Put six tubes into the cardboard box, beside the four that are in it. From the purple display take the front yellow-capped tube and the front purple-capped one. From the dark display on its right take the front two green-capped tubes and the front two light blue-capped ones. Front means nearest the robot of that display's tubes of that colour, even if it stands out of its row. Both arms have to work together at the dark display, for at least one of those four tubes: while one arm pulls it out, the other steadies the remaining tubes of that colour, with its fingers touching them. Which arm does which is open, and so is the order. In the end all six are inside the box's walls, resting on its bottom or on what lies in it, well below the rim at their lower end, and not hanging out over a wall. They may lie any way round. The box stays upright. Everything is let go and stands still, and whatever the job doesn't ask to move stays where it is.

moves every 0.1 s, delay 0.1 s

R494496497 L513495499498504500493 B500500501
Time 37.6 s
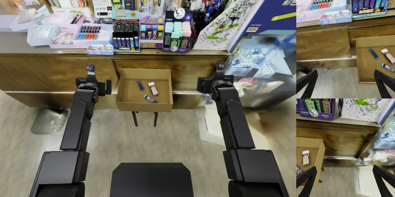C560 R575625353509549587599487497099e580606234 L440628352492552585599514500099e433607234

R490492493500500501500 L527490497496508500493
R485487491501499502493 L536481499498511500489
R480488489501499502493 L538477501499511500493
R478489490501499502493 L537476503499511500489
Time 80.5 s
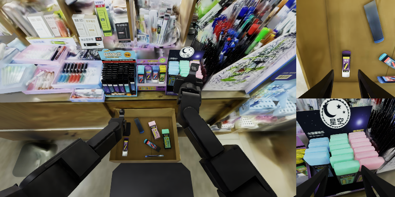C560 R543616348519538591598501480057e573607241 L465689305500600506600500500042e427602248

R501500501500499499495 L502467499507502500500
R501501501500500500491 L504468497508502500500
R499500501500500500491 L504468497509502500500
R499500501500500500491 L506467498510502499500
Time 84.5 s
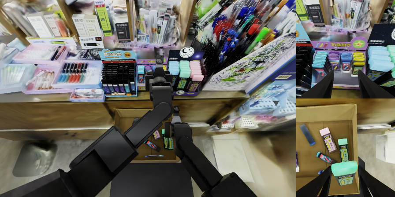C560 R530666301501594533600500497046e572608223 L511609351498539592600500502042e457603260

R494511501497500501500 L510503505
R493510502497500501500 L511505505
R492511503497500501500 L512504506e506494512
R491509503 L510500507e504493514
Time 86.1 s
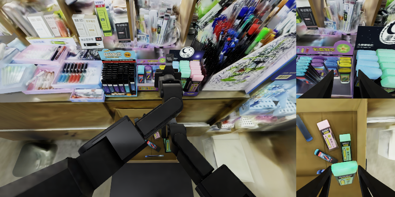C560 R528674302500596527600500499046e569609227 L518612355498538592600500502042e461599268

R499501499
hold
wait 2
R499512504498500500500 L497501499500501500500
R498523507496499500500 L494501499500503500500
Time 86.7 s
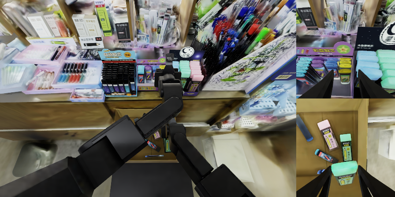C560 R527676302499597526600501499046e568609230 L518612355498538592600501502042e460599268

R500530510495499499500 L491500498500504500500
R501531509495500499500 L493498496500504499500
R502533506494500499500 L498501495500503498500
R501532504494500499500 L501506495e493500500
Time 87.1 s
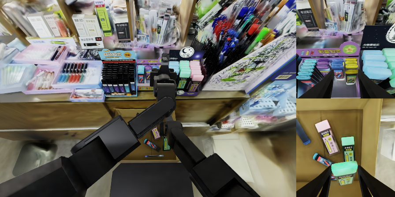C560 R526687307498598520600502500046e564609237 L515612356501538593600502498042e456599268

R503521502496500498500 L501505496e495499502
R503518499497500498500 L500507498
R501519499 L500507501
R501518499 L500511500
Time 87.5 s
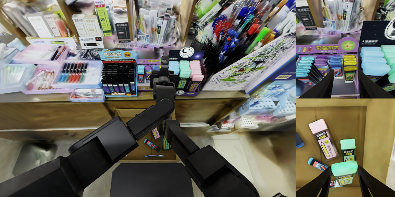C560 R526694308499598518600501500046e562608244 L515614355503537593600501497042e455599268

R502514499e499497514 L500512500
R502512499e501497512 L501512499
R505511499499497498500 L501511500
R506508497 L502508499e501499502
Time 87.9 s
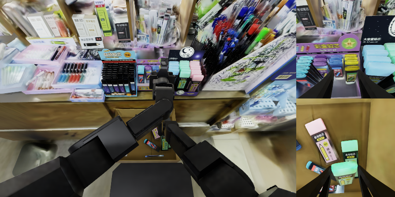C560 R526699309498599516600502499046e560607248 L514617356502537593600502497042e455599269

R505505497499499498514 L504505501e502498505
R503503498500499498512 L506500504
R502502499500499499507 L507499505
L508500503
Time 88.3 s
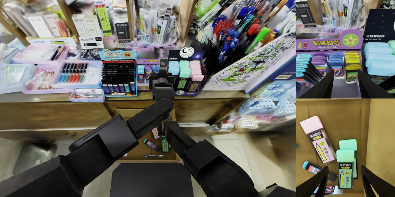C560 R527700308499599516600501499057e560607249 L514619357502538593600502497042e455598270

L509500500
L509498499
L507497499
R502501500 L507498499
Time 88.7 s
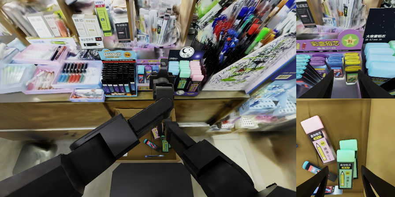C560 R526700308499599516600501499057e560607249 L515619357501538592600502498042e456598270

R502500500 L507498499
R502500500 L505498499
L502499500
L501500500
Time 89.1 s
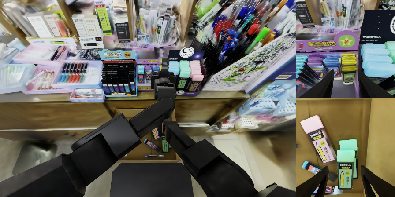C560 R526700308499599516600501500057e560607249 L516619357502538592600501497042e457598270

hold
L503500499
L505500499
L504500503
L502501506
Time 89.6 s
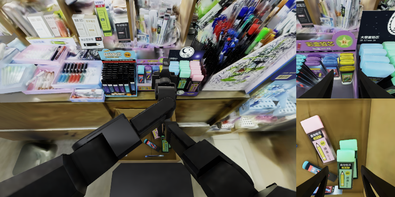C560 R526700308499599516600501500057e560607249 L518619357503538592600500497042e457598270

L499501506
L498501504
L498501504e497496507
L498501505e497495509
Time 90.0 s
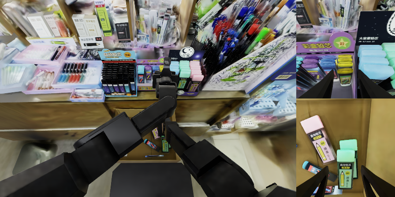C560 R526700308499599516600501500057e560607249 L518620358503540592600499497042e458597272

L498498506
L496502502
L495505500
L496504500
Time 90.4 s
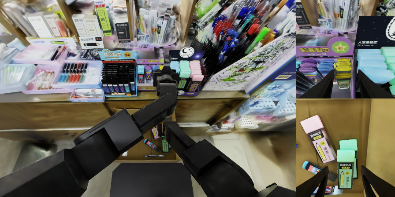C560 R526700308499599516600501500057e560607249 L519618360504538592600500496042e458596274

L496504499
L496504499
L497503499
L496503500
L496503500
L496503500
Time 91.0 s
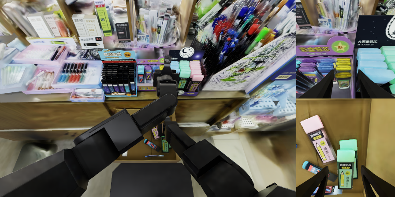C560 R526700308499599516600501500057e560607249 L519618359503538592600500496042e458596274

L498502500
hold
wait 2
R500491498 L500501499500500500495
R500481496 L500500499500500500495
